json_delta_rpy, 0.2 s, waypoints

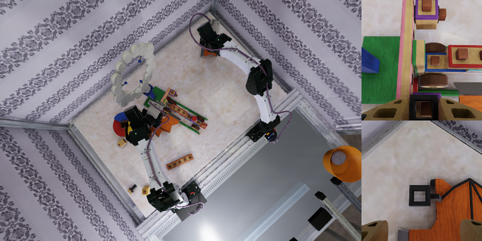R 595 -396 87, 47 -53 -71, -75 -66 0, 58. L 441 103 143, 22 -63 -75, -94 -33 0, 23. Camera 259 98 950, 9 -6 -99, -65 -76 -1

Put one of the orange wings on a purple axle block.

{"right": {"grip": 0.61}, "left": {"position": {"x": -3.9, "y": 0.9, "z": -5.0}, "rotation": {"roll": 0.1, "pitch": 0.2, "yaw": -0.1}, "grip": 0.00}}
